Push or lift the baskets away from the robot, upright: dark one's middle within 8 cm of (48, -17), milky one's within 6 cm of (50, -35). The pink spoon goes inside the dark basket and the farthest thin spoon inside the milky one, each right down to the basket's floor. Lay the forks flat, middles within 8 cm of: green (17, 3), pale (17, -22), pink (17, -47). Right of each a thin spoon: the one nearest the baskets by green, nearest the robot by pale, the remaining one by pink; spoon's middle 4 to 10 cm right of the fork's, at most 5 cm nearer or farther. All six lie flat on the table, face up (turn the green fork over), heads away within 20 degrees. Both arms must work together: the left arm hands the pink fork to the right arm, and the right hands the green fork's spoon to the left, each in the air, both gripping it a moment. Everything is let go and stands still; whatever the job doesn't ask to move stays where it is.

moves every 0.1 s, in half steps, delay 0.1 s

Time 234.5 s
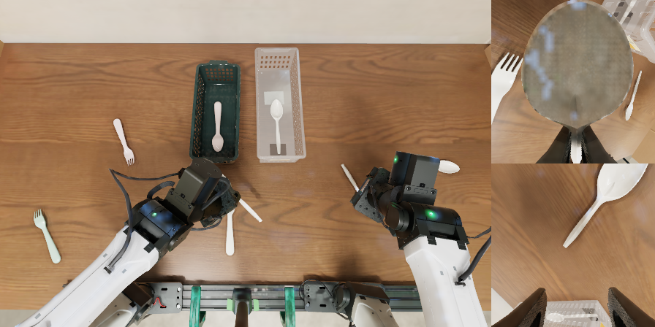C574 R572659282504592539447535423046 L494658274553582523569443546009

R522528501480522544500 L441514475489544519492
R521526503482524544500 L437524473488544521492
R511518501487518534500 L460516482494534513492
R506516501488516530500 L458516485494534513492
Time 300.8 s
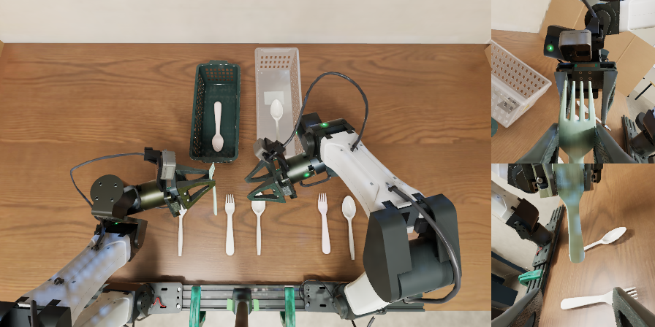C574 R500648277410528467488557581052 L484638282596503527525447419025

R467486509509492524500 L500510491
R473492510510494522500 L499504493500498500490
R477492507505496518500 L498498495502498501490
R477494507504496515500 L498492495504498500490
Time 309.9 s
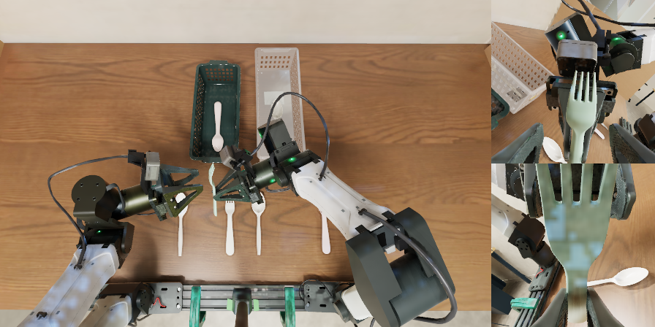C574 R482649273409517463477553581015 L475637280594508533531439427050

R512496512496512485490 L419472498519470531500
R509492513499514482490 L417472508526470539500
R491500500492518474490 L416490514523468541500
R475510486486522467490 L414500520517468545500
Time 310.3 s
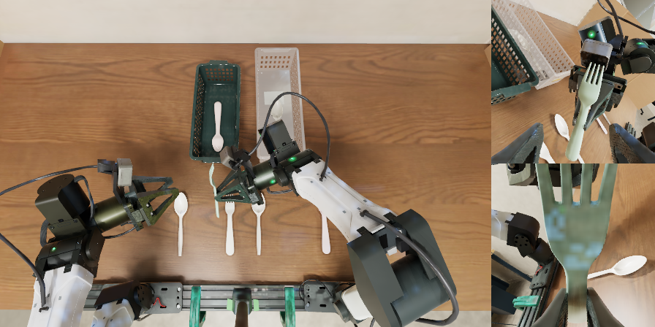C574 R482650274409523466484558580015 L462636278586522547548433444050

R466520478476526460490 L411504521509466546500
R463528476467530456490 L409506520503466546500
R463524490467534456490 L406512518498466543500
R462518496470536455490 L404518517490464540500
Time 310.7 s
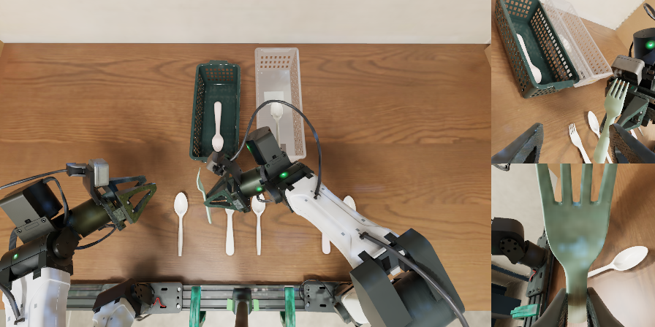C574 R476653270412537471502565576015 L449637280570538560568441458050

R459512503474536457490 L404520517486464540500
R454502509479536459490 L405518515482462538500
R449504514481536460490 L402518512481462537500
R451518510477536459490 L401520509477460536500
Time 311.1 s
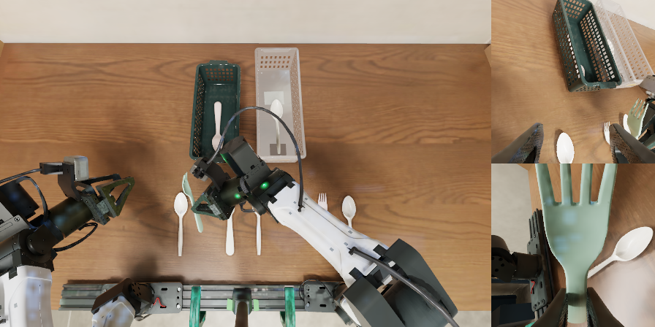C574 R468656267419553476527572564015 L435639282550554568584450477050

R455534508475536458490 L399520508476458533500
R458540505476536456490 L398520506474456532500
R459538503476536456490 L397518503473454529500
R456534504480534458490 L395518502473452529500
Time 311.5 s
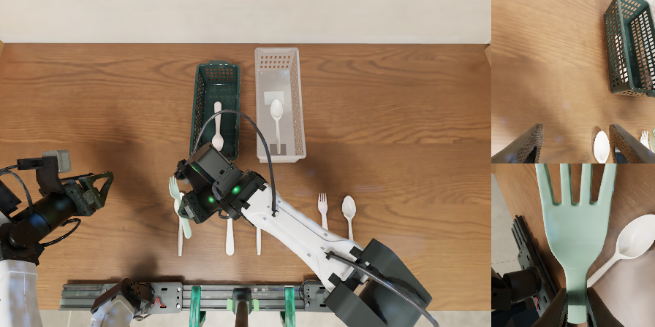C574 R460661265430567477551570549015 L421641284528568568593462499050

R458536505480534458490 L395516502473452529500
R459540503482534459490 L394516501473450529500
R459538503482534459490 L391512502474450532500
R459534503483534461490 L389510502476450533500
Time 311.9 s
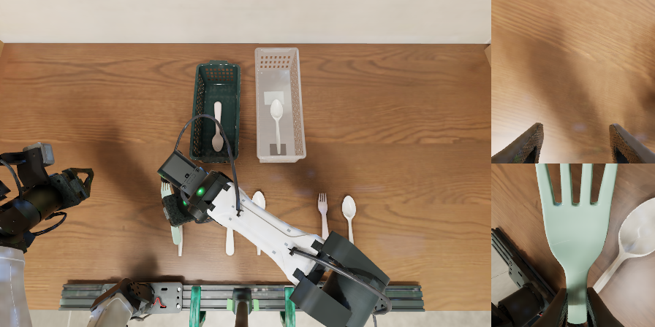C574 R453667262445580476573560533015 L407644285505580560594476524050

R459532503485534462490 L395514502475454530500
R460532501485534462490 L401520500474456528500
R461534499483534461490 L421518499478464523500
R461538499485534462490 L439512498484472519500
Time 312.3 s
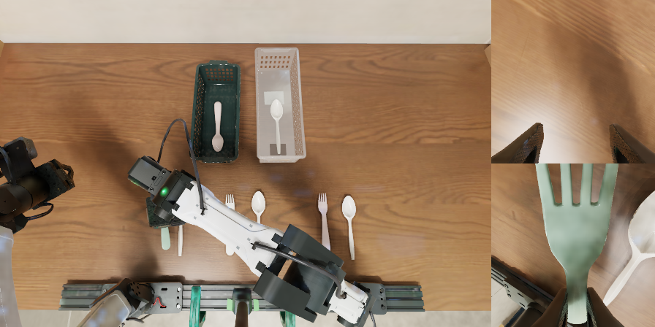C574 R447672260461588473588544516015 L393649286484587546589492546050

R464542501485532462490 L462498500492482516500
R469546501485532462490 L477492503499490513500
R476550504488526473490 L485490504501494512500
R481550507495520482490 L488490503502496510500
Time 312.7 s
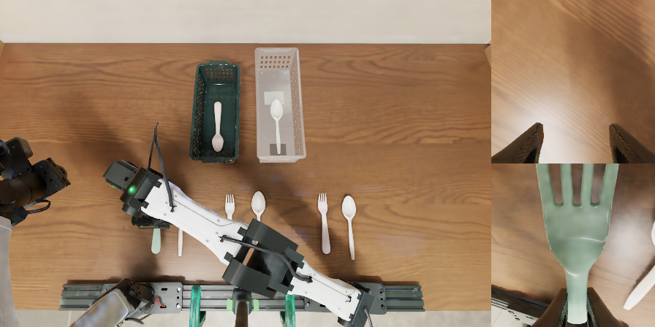C574 R441678258476591467597525500015 L388650286477589540585498553050

R492534507498514490490 L489490504501498507500
R497528507501508494490 L497494501502500505500
R499526506503506497490 L502498501
R500526504
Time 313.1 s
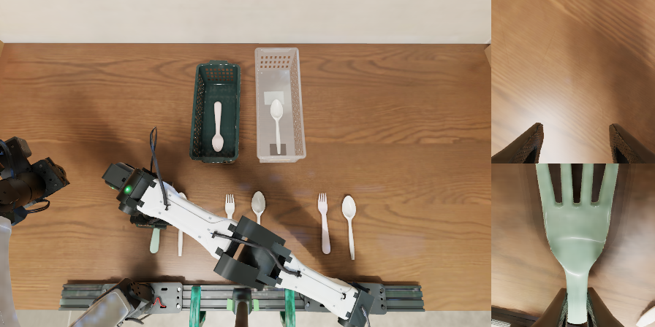C574 R440683258479592466598521494015 L388650286476589540585499553050

R505530503503504495490
R506526501501502494490
R505516503
R506510505501502498490 L503502495
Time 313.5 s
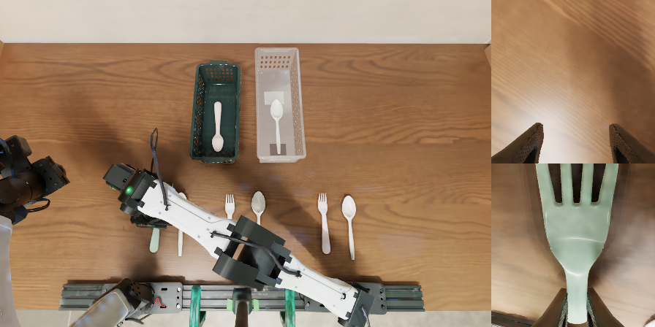C574 R439685258478592467598521494015 L388650287476588541585499553050

R506504505 L502502492
R506500505 L501500494
R506500505 L500502496
R506500505 L500502496
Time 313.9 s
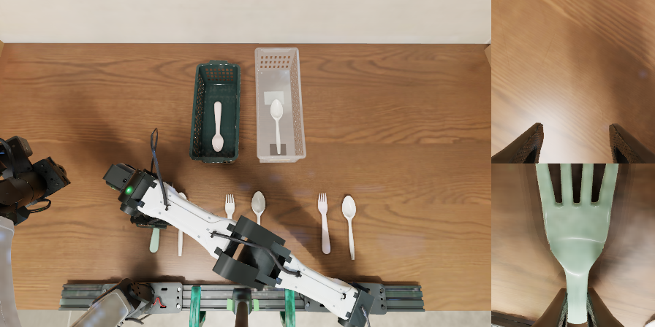C574 R439685258478592467598521494015 L388650286475588541585500553050

R506500507 L500502496
R506500505 L502502496
R506500507 L502502496
R506500507
R506500505
R504500506
R506500505
R506500507
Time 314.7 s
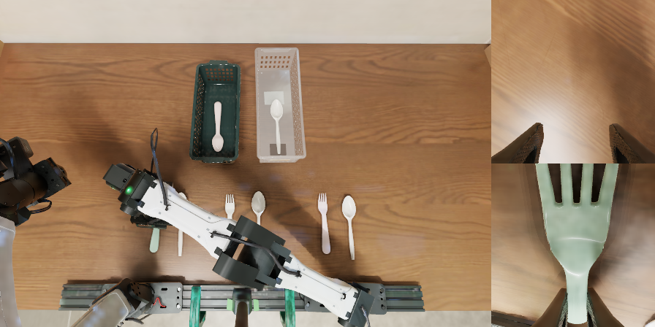C574 R439685258478592467598521494015 L388650286475588541585500553050

R506500505
R506500507
R506500505
R506500505500502500536
R506500505500502500536
R506500505501502498525
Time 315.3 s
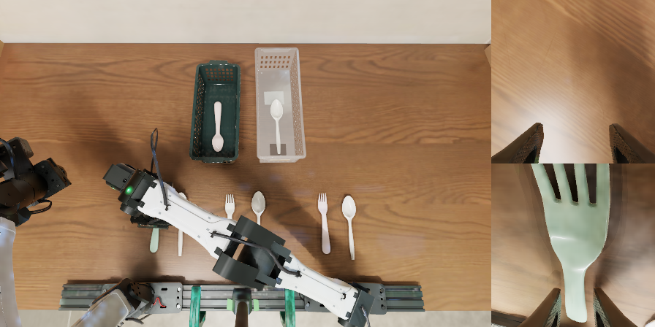C574 R439684258477591466597522493037 L388650286474588541585500553050

R510506507
R511506510
R509506509
R509506509
R509480509504504500500
R509454509505504503500
R523408517506504505500
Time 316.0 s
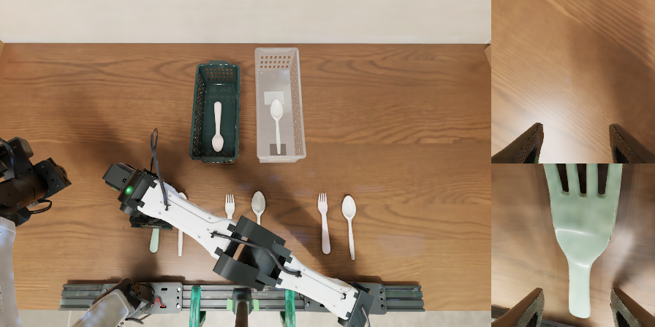C574 R439684258477591465597522493050 L388650286474588541585500553050

R531362528508504510500
R543366535510502511500
R548390544510502511500
R555428543506502505500
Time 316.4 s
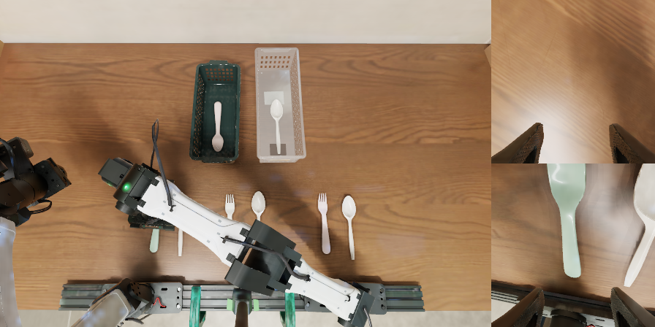C574 R444670258477591466597522493050 L388650286474588541585500553050

R556460530501500498500
R542476519
R536476517503498499500
R534470516
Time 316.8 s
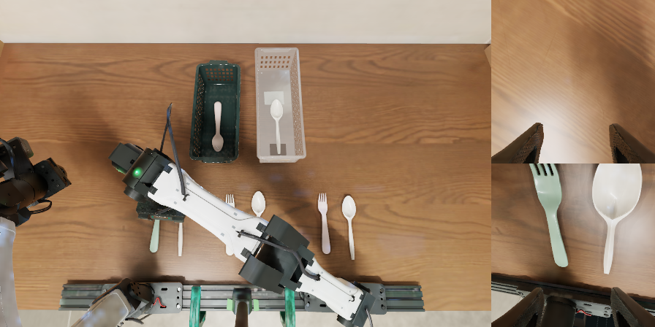C574 R450666262478591465598520492050 L388650286474588541585500553050

R534466518
R533468520505500503500
R528470520
R518478517
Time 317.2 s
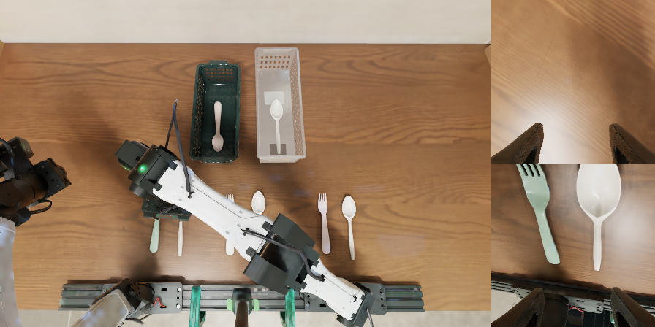C574 R453665262479591465598520492050 L388650286474588541585500553050

R509484518505500503500
R503486517505500503500
R503486517505500503500
R503488517507500503500
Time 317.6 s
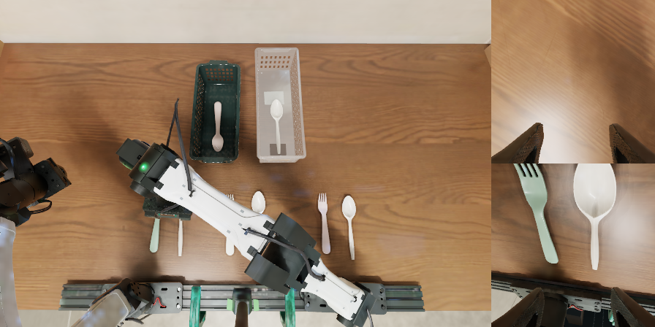C574 R454664263479591465598520492050 L388650286474588541585500553050

R504492515
R507494514
R507494514
R508494512
R508494512
R508494512
R508494512
R508492512
R508494512
R506492511
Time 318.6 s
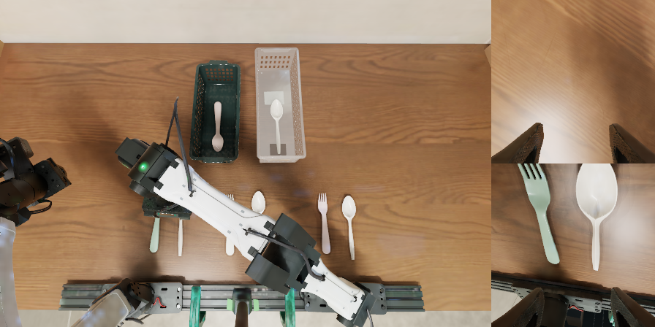C574 R454664263479592466598520493050 L388650286474588541585500553050

R507492510
R507492510
R507492510
R507492510
R505492509
R505492509
R505492509
R507492510
R505492509
R505492509
R505492509
R505492509
R505492509
R505492509
R504492506
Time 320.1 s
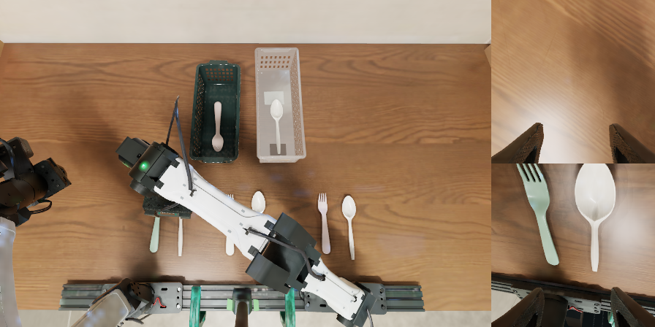C574 R454664264479592466598520493050 L388650286474588541585500553050

R503492503
R500492500
R500492500
R500492500
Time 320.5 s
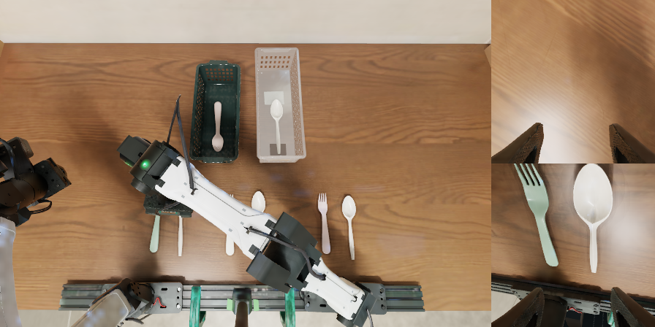C574 R455664264479592467598520493050 L388650286474588541585500553050

done
